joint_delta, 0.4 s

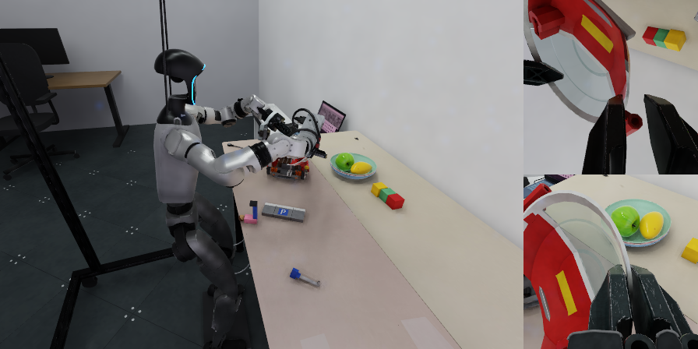R joints -69 -71 33 18 66 34 38, 406 -157 231, 66 65 -36, 69 -72 -5, 3. L joints -74 42 -31 5 64 -48 -34, 373 -22 211, 58 -69 -43, 49 72 -49, 15. Camera 69 -845 587, 20 83 -53, 97 -23 0

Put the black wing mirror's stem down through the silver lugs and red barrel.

R500500500500500500500497 L547618546449544445605508
